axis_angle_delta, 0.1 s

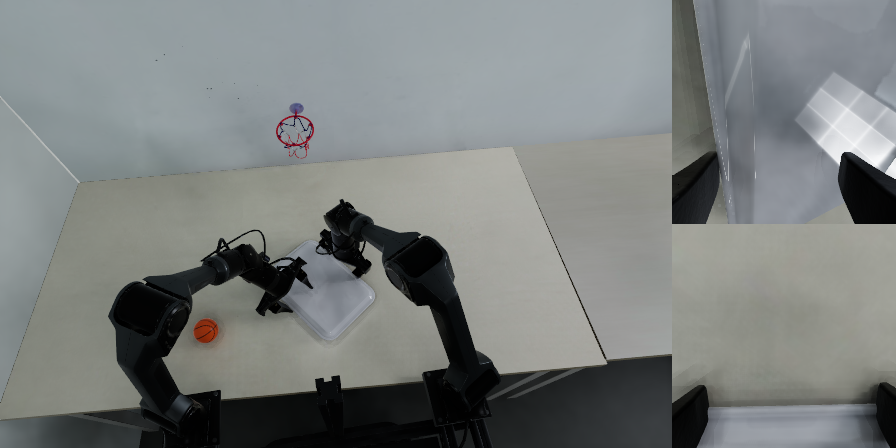R 359 -79 14, 1 -3 -100, -75 -66 2, 99. L 259 53 45, -6 -48 -88, 65 -69 33, 71. Camera -124 -31 976, 54 -3 -84, -8 -100 -2

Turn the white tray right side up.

right position: -1.7 1.6 -0.7; rotation: 0.69 0.71 -0.17 2.2; gripper: 10.0
left position: 1.0 -0.4 2.8; rotation: -0.70 -0.71 -0.07 14.9; gripper: 7.0
